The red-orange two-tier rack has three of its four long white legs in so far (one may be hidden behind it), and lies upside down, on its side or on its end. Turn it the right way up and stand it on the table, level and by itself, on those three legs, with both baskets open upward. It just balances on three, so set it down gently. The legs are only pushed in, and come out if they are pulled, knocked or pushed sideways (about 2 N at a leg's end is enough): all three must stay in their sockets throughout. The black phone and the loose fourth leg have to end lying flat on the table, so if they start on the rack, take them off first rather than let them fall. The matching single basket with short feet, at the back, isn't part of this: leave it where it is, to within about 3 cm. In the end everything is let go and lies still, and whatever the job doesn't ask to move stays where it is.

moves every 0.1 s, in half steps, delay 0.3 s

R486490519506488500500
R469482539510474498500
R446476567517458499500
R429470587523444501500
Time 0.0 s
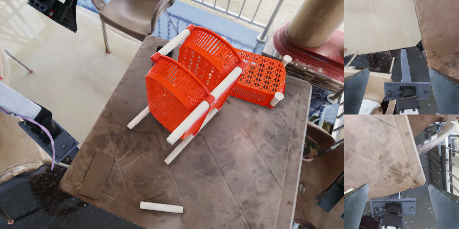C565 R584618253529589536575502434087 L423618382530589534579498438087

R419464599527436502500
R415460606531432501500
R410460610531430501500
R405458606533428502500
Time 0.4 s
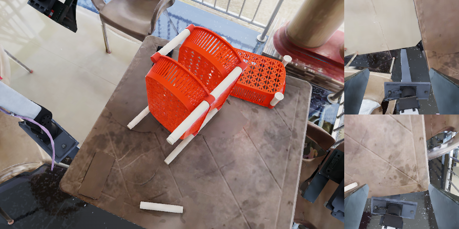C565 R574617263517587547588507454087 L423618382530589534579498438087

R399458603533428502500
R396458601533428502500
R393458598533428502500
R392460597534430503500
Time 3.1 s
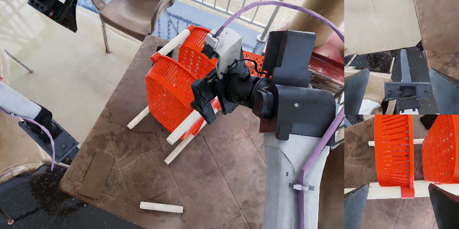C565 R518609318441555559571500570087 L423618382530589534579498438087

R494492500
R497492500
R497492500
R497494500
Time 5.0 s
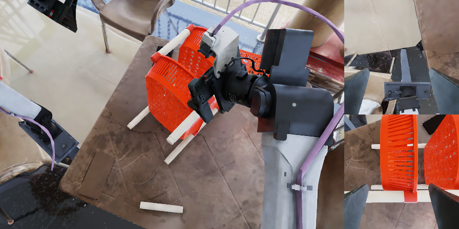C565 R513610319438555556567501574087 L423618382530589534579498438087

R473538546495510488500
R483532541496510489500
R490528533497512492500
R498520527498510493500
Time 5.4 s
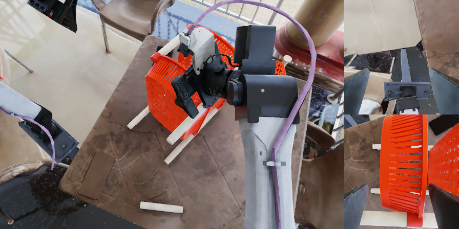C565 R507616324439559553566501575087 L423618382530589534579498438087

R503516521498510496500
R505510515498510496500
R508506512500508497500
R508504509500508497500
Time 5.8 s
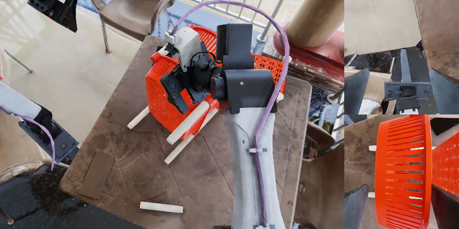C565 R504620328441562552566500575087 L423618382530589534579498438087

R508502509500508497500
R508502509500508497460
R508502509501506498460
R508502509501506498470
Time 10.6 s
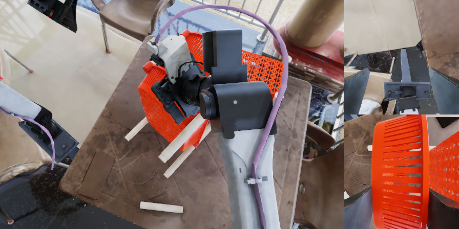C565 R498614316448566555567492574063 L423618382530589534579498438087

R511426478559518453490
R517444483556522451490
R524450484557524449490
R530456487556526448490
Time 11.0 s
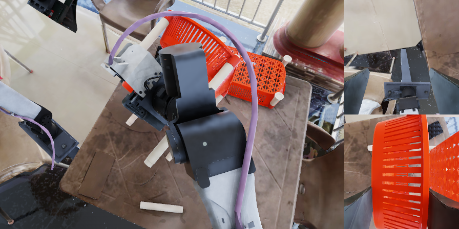C565 R489606313457558569562464569063 L423618382530589534579498438087

R536458486556526448490
R542464486553526448490
R546470487553528448490
R547478488550528448490
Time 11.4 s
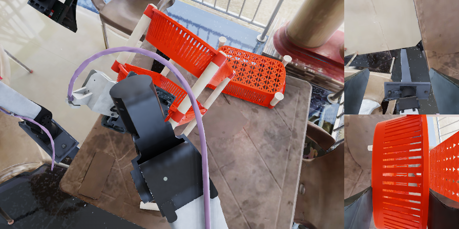C565 R483609312471550581554438557063 L423618382530589534579498438087

R549484490548528449490
R545506497542526446490
R541526501537524445490
R540532503533524447490
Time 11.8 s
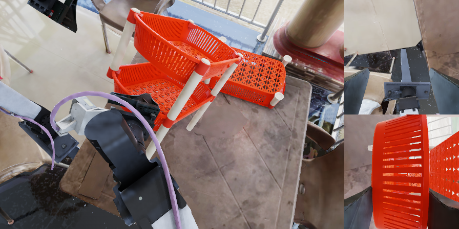C565 R480616312483538591541419541063 L423618382530589534579498438087

R536544505529524446490
R532554506523522446490
R530554505522520447490
R529552507522518450490
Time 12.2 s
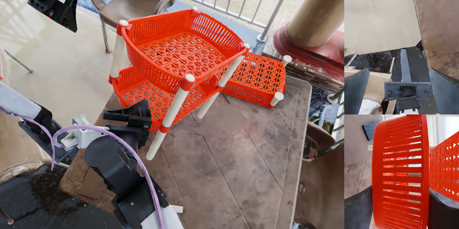C565 R479626314492522597528407524063 L423618382530589534579498438087

R527550508521518452490
R529552509517516453490
R529552509514516457490
R530540508510514464490
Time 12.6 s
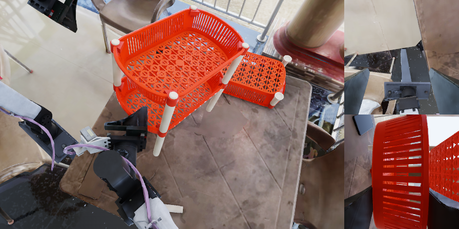C565 R479640317499510600512401510063 L423618382530589534579498438087

R532528506509514468490
R520500501509510481490
R511480499508506491490
R513468498507506495490
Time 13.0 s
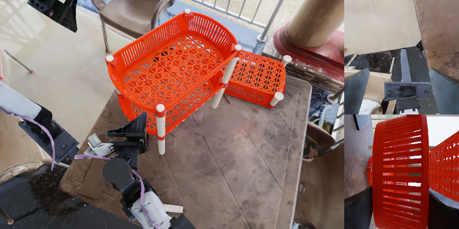C565 R478651319501505600500400505063 L423618382530589534579498438087

R514466499508506497490
R517466499508506497490
R517466499508506497490
R517466499508506497490
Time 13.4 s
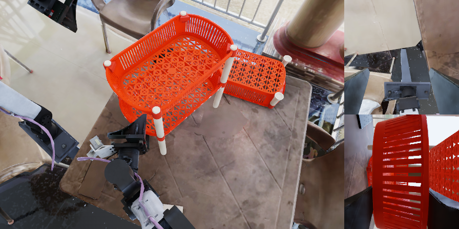C565 R478652319501505600498400505063 L423618382530589534579498438087

R517466499508506497490
R517466499508506497490
R515470498505506497490
R513474498505506497490
R513476498506506500490
R511476496504506501490
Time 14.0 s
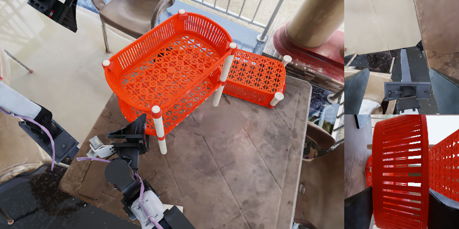C565 R478651319501504600496400504063 L423618382530589534579498438087

R510478498504504501490
R510478498
R510478498
R510478498
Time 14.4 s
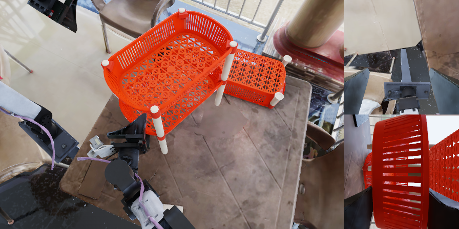C565 R478651319502504600495400504063 L423618382530589534579498438087

R510478498
R510478498
R510478498
R510480498
R508482499
R506488500
R506494500
R506494500
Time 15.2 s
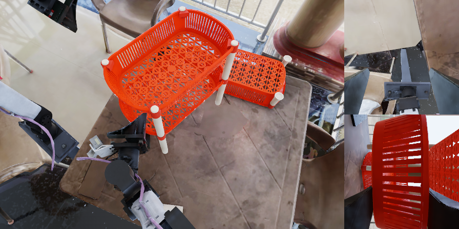C565 R479649319502502600495400503063 L423618382530589534579498438087

R504494501
R504494501
R504494501
R504494501
R504494501
R504494501
R503494500
R503496500
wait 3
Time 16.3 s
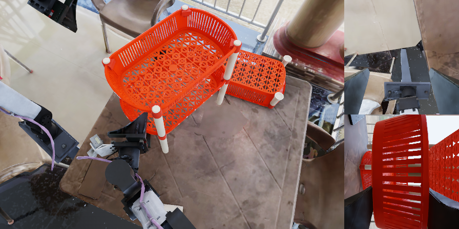C565 R479648319503502600496400502063 L423618382530589534579498438087

R498520499
R500538497499500502490
R498550499
R497568500493498499490
R495578503491498498490
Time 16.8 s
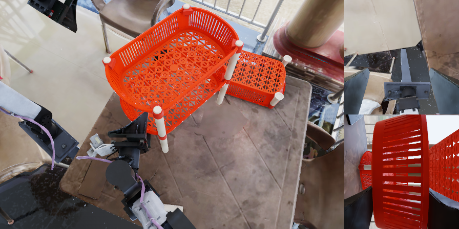C565 R480646318503498600499400498063 L423618382530589534579498438087

R493580502490496496490
R493576502490496496490
R493572502490498496490
R492570503490498496490
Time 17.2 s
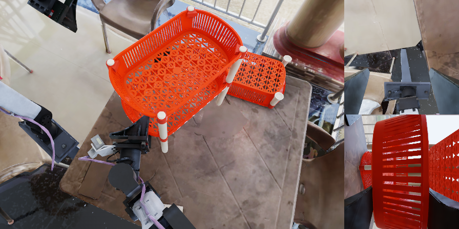C565 R480650318504497600500400497063 L423618382530589534579498438087

R493568502490498496490
R493560502491496498490
R493556502493496496490
R493558502493496496490
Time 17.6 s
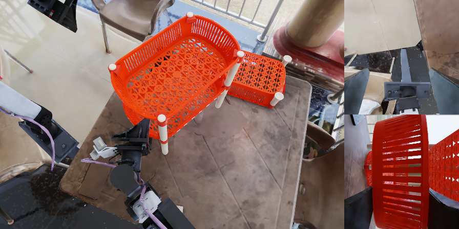C565 R480654318504498600500400498063 L423618382530589534579498438087

R493564502491496495490
R493564502490496494490
R494558500490498494490
R494552500491496495490
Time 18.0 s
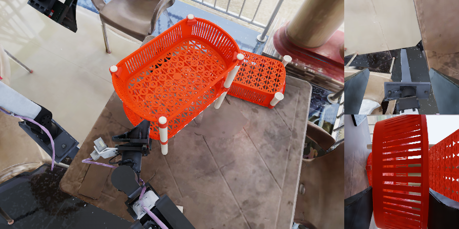C565 R480656318504497600501400497063 L423618382530589534579498438087

R496548502490498502490
R495550503489498509490
R495550503489498506490
R495546503490498505490
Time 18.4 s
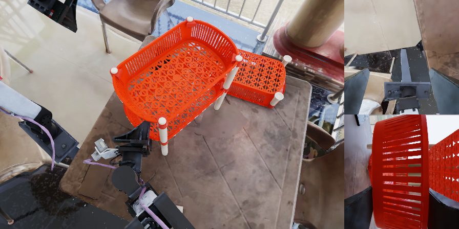C565 R480657318504498600502400498063 L423618382530589534579498438087

R496542502492498501490
R495540503492498501490
R495542503492498501490
R496542502492498501490
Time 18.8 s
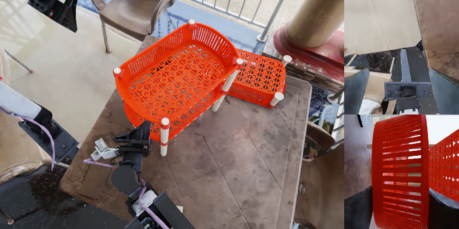C565 R480658318504499600505400499063 L423618382530589534579498438087

R496540502492498501490
R495540503492498501490
R495542503492498501490
R495542503492498501490
R496542502492498501490
R496542502492498501490
R495540503492498501490
R500500500500500500490
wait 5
R497510500498500496490
R498516499497500492490
R498522499494500489490
R498528499493500486490
R498532499493498486490
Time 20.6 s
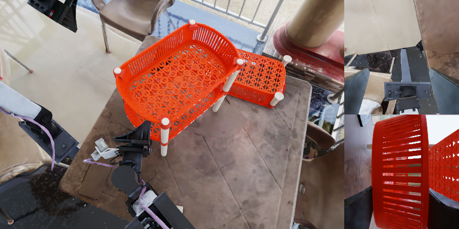C565 R480658318504499600504400499063 L423618382530589534579498438087

R498534499494498489490
R498538499494498492490
R497540500494498492490
R497542500492498493490
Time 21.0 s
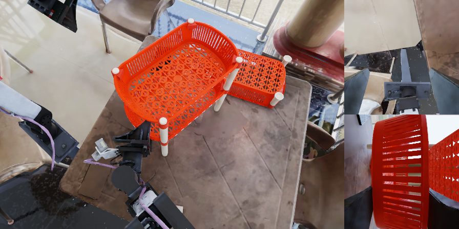C565 R480658318504499600501400499063 L423618382530589534579498438087

R497546500490498499490
R499546502491500508490
R500546500491500508490
R500544500490500505490
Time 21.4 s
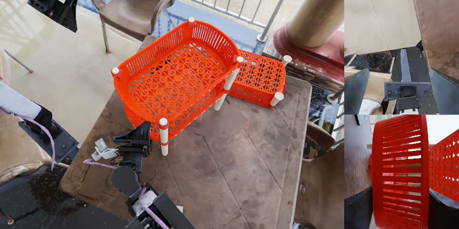C565 R480657318505498600502400498063 L423618382530589534579498438087

R499542502492500501490
R497540500491500498490
R497540500491500498490
R499540502491500498490
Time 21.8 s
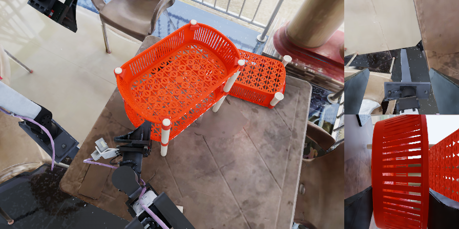C565 R481658318505498600505400498063 L423618382530589534579498438087

R499540502491498498490
R499540502491500498490
R497540500491500498490
R497540500491498498490
R497540500491498498490
R497540500491498498490
R497540500491500498490
R494540500491498498490
R492538501491498495490
R487538502491496495490
R483538501491496495490
R480534501492494493490
R480534501492494493490
R482532503492496493490
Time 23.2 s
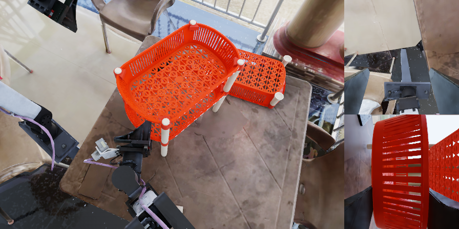C565 R481659318505499600504400499063 L423618382530589534579498438087

R485532502494496495490
R485530502494496498490
R485528502494496498490
R485528502494496498490
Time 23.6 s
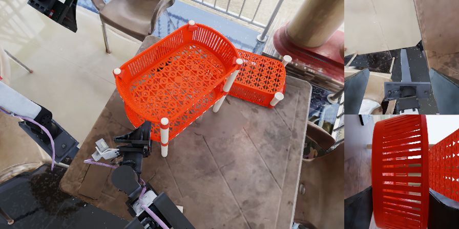C565 R480659318504500600503400500063 L423618382530589534579498438087

R485528502494496498490
R485528502494496498490
R485528502496496499490
R485524502
R487518502
R489516501
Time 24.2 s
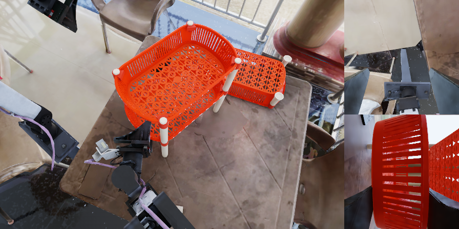C565 R480661318504501600500400501063 L423618382530589534579498438087

R490516499
R490516499
R490516499
R490516499
R490516499
R491516498
R494514498
R494514498
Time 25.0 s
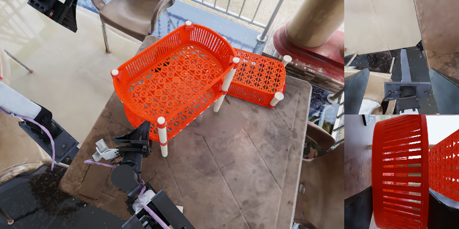C565 R480661319504501600500400501063 L423618382530589534579498438087

R494514498
R494514498
R494514498
R494514498
R494514498
R497514497
R497514497
R497514497
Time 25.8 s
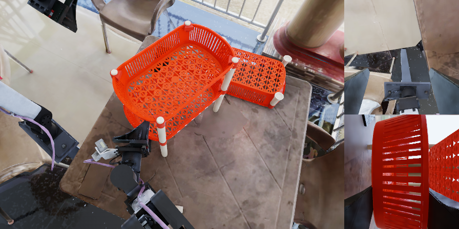C565 R479661319504501600500400501063 L423618382530589534579498438087

R497514497
R500512497
R501510498497500503490
R501510498497500503525
R501510498497500503525
R503508500499500502520
R506498500
R507496501
R507498501
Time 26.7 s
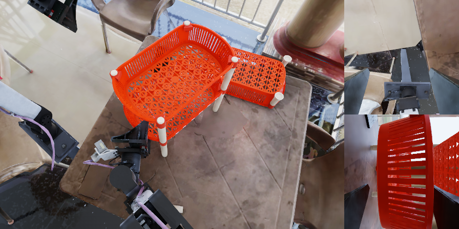C565 R478663318503502600503400501086 L423618382530589534579498438087

R506498500
R506496500
R507496501
R507494501
R507496501
R507496501
R507496501
R507496501
R507494501
R506496500
R507496501
R507496501
R506496500
R507496501
R488496492500496497500
R469496481500492497500
R443496468500486497500
R432496462500482497500
R453496472500488497500
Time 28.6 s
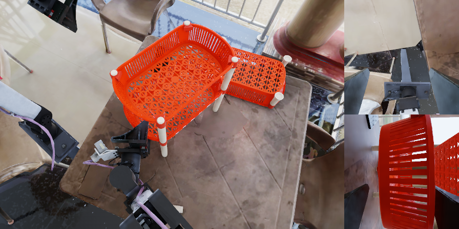C565 R477663318502502600503400502086 L423618382530589534579498438087

R463496476500490497500
R469496478500492497500
R466496475500490497500
R470496477500492497500
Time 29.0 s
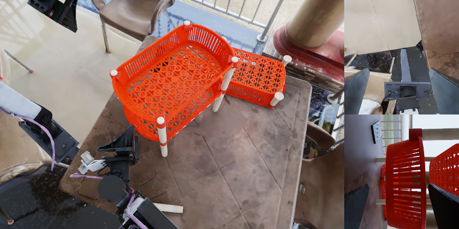C565 R467663313493502600503400502086 L423618382530589534579498438087

R483496486
R488496489500496497500
R491496489
R486496488500496497500
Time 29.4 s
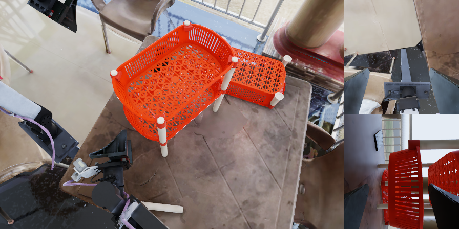C565 R461663309487502599503400502086 L423618382530589534579498438087

R485496487
R488496487500496497500
R488496487
R492496491
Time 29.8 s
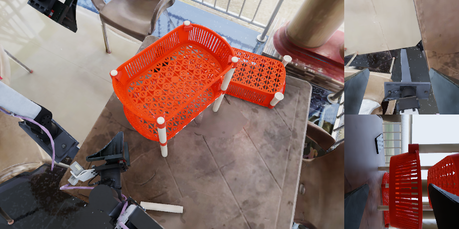C565 R459663307485502599503400502086 L423618382530589534579498438087

R495496493
R501496498
R503496500
R503496500
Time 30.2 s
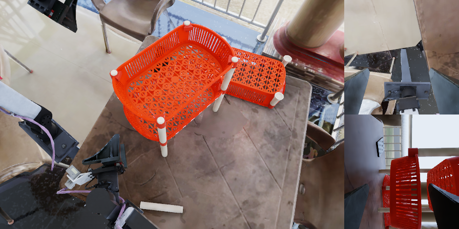C565 R456663306483502598503400502086 L423618382530589534579498438087

R503496500
R503496500
R501494498
R501494498
R501492498
R503492500
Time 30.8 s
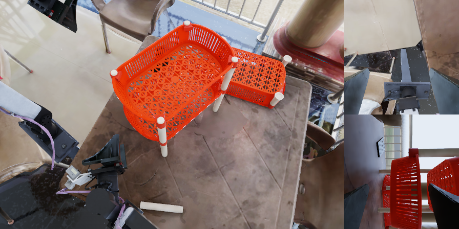C565 R456663306483502598502400503086 L423618382530589534579498438087

R503492500
R503492500
R503492500
R503492500
R503492500
R503492500
R503492500
R501492498
R501492498
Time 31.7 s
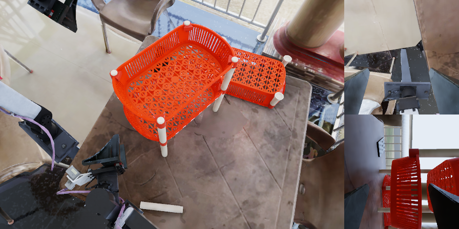C565 R456663306483503598501400503086 L423618382530589534579498438087

R500492500
R500492500
R498492499
R500492500
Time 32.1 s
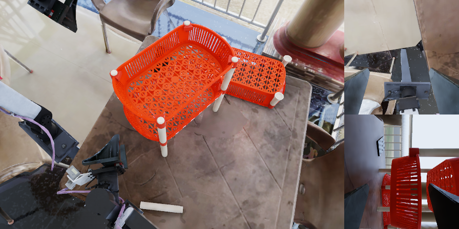C565 R457663306483503599501400503086 L423618382530589534579498438087

done
